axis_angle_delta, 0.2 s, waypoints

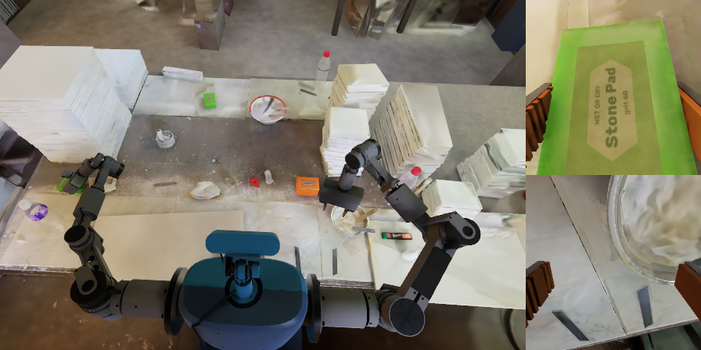R 359 -309 115, -11 -1 -99, -31 -95 4, 68. L 474 815 25, -2 74 -67, 99 -8 -11, 57. Camera -103 -46 1084, 53 2 -85, 4 -100 1

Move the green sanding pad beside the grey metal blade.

right position: 0.0 0.0 0.0
left position: 0.0 0.0 0.0; gripper: 4.2
